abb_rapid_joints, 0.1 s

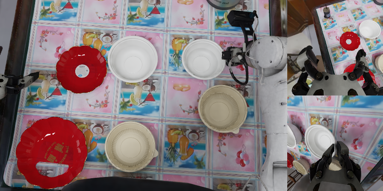R joints -41 -72 75 -56 -50 -5 75, 575 -234 61, 31 35 -89, 16 -94 -31, 8. L joints 88 -74 -111 -119 57 -25 -65, 456 338 210, 78 -23 -58, -29 -96 -2, 120. Camera 186 -11 1020, 25 2 -97, 7 -100 0
T_ROB_R: MoveAbsJ [-41.1,-71.9,75.3,-56.0,-49.6,-5.5,75.2], vmax, fine, tool0;
T_ROB_R: g_MoveTo 7.8;
T_ROB_L: MoveAbsJ [88.0,-74.1,-110.7,-118.6,56.7,-25.0,-65.3], vmax, fine, tool0;
T_ROB_L: g_MoveTo 120.2;

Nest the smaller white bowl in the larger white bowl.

T_ROB_R: MoveAbsJ [-38.3,-70.0,71.8,-61.2,-45.7,-0.4,79.7], vmax, fine, tool0;
T_ROB_R: g_MoveTo 0.0;
